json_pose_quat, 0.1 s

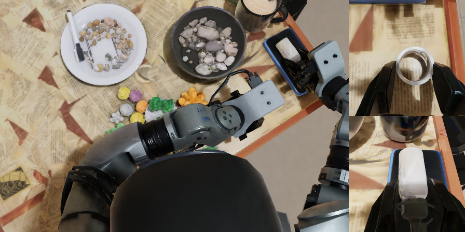R 294 -270 27, 80 33 -50, 37 -93 -1, 26. L 203 -164 32, 18 -61 -77, -95 -30 1, 38. Camera 101 18 732, 17 -3 -98, -20 -98 0
{"right": {"position": [0.294, -0.270, 0.027], "rotation": [0.099, -0.851, -0.161, -0.489], "gripper": 0.026}, "left": {"position": [0.203, -0.164, 0.032], "rotation": [0.203, 0.759, -0.556, 0.271], "gripper": 0.038}}

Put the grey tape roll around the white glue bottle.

{"right": {"position": [0.293, -0.270, 0.027], "rotation": [0.099, -0.852, -0.162, -0.489], "gripper": 0.018}, "left": {"position": [0.203, -0.164, 0.020], "rotation": [0.202, 0.760, -0.555, 0.270], "gripper": 0.028}}
